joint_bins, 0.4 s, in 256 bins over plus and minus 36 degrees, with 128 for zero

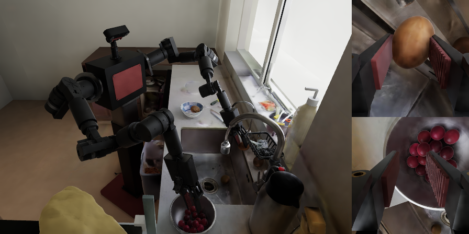R joints -33 58 112 -65 18 110 87, 732 -422 129, 34 -2 -94, -94 0 -34, 31. L joints -22 75 34 -53 -105 53 -141, 739 104 40, 51 1 -86, 83 -26 49, 38. Camera 929 -826 824, -46 68 -57, 83 56 0

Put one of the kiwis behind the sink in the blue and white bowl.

128 128 128 128 128 128 128 100 126 127 128 124 129 128 125 105
